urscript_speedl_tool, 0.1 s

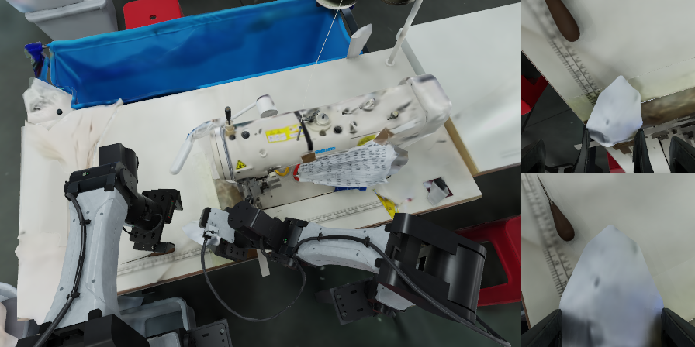R -109 744 142, -76 63 14, 20 1 98, 61. L -191 680 145, 27 96 -3, 12 0 99, 80. Camera 811, 0 93 37, 100 0 0

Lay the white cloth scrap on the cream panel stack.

speedl(in_tool([-0.004, 0.000, 0.000, -0.02, 0.02, 0.00]), a=5) # right
rq_move(138) # right
speedl(in_tool([0.000, 0.000, 0.000, 0.00, 0.00, 0.00]), a=5) # left
rq_move(47) # left
